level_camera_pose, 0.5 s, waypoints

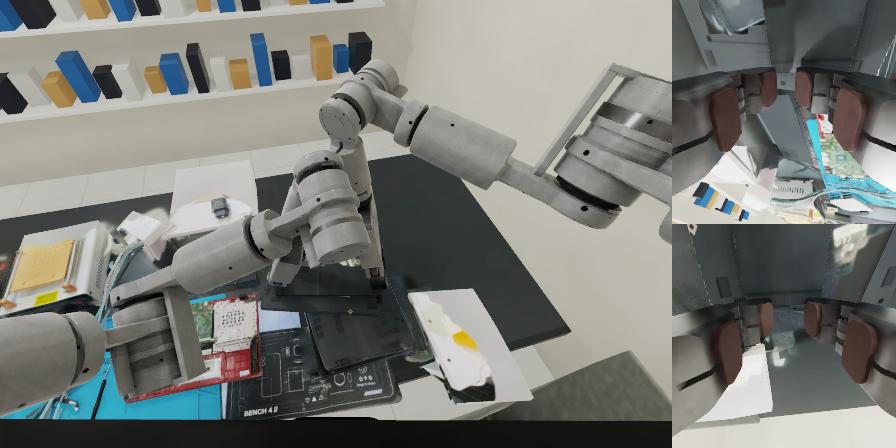R 111 694 409, 24 97 0, 3 0 100, 43. L -149 689 425, -29 93 24, -11 22 -97, 29. Base. Camera 786, 0 77 64, 100 0 0
R528673352524597500503500600043 L463672356471593524489522403029 B500500500

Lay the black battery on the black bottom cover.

R528674352524597500504499600043 L463673356471593524489522403029
